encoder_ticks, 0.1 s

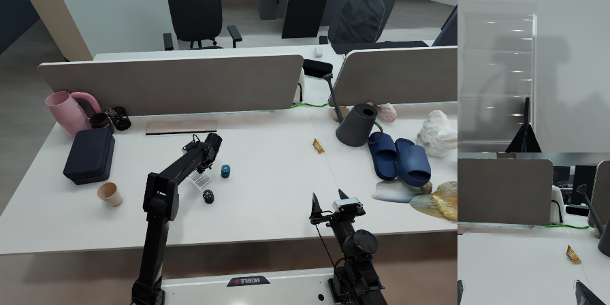R joints 4 4 1 7 -1 -1, 251 -285 186, 100 9 4, 9 -100 2, 88. L joints -24 131 109 -49 -26 -60, 503 162 41, 41 28 -87, 64 -77 6, 2. Camera -99 54 883, 62 -2 -78, -6 -100 -2
2093,2094,2065,2131,2036,2035,88,1774,3534,3292,1492,1751,1365,2

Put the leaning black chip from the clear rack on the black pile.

2093,2094,2065,2131,2036,2035,88,1776,3521,3308,1462,1754,1364,0
